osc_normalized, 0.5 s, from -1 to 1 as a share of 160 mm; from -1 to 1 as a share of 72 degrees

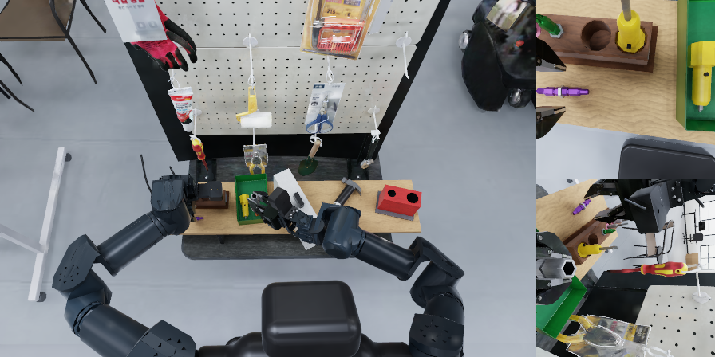R 465 104 275, 60 70 -38, 76 -65 1, 20. L 454 310 207, 1 0 -100, -100 -9 -1, 38. Camera 15 48 1322, 44 1 -90, -1 -100 -2

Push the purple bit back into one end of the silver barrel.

[0.000, 0.000, 0.000, 0.000, 0.000, 0.000, 1.00, -0.004, -0.027, -0.144, 0.002, 0.000, -0.002, 0.29]
